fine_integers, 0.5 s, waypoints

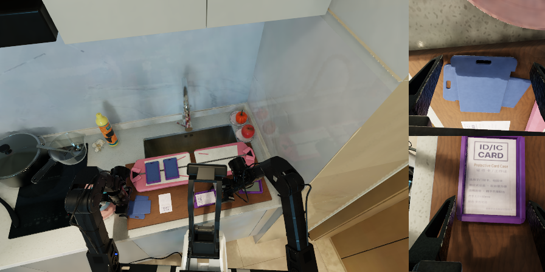R 298 -43 31, -18 73 -66, 97 24 1, 66. L 231 335 34, 0 -1 -100, 99 10 0, 82. Camera -104 2 1071, 57 1 -82, 4 -100 1
29759,-4297,3106,-14698,-18890,-6709,6630,23125,33497,3387,21032,23272,-128,8212

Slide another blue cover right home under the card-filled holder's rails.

29762,-4309,3109,-14714,-18881,-6685,5218,23010,33449,2731,21086,23265,-161,4960
